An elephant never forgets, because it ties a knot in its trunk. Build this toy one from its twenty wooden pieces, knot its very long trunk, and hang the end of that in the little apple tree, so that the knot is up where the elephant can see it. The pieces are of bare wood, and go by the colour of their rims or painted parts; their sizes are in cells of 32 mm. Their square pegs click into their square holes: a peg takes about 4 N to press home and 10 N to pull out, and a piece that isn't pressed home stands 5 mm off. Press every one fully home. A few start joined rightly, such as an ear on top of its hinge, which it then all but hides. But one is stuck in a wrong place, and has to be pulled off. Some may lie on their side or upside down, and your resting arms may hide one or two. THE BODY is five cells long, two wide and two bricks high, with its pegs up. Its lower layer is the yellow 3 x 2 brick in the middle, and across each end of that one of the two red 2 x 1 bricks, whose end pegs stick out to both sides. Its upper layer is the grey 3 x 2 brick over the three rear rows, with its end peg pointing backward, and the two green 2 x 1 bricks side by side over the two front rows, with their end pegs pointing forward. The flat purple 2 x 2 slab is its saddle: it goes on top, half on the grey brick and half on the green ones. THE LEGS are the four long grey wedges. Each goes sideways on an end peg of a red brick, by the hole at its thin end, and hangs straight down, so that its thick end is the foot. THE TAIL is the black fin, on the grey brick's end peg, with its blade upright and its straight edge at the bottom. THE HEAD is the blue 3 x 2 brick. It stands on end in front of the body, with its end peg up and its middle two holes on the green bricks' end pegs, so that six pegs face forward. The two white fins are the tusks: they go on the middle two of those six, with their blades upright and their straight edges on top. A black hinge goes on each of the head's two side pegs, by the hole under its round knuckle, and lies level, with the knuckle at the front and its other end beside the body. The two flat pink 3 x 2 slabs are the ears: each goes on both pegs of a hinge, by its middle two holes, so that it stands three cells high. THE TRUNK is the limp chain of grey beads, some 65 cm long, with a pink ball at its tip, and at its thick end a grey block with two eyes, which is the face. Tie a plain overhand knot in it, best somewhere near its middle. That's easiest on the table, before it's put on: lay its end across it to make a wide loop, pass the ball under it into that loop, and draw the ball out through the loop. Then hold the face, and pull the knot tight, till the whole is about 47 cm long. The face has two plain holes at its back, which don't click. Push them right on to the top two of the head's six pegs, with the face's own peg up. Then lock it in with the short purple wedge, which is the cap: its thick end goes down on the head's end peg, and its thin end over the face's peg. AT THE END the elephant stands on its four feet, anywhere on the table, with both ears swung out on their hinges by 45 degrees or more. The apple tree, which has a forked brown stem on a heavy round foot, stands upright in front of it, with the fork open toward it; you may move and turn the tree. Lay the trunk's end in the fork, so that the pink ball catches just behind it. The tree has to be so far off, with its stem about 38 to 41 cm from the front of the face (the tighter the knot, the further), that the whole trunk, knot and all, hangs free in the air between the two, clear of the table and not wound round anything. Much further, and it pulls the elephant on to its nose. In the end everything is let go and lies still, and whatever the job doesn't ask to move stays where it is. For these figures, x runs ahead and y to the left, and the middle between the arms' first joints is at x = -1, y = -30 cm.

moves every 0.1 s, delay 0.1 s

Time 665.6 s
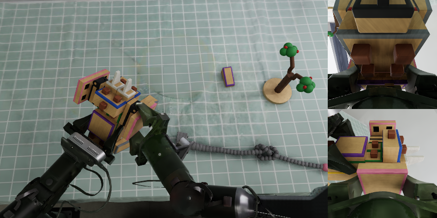C567 R480649310449526582538421548063 L464662313557512581419496558063

L505478499510502496490
L505478499510502496490
L504478500509502495490
L505478500509503495490
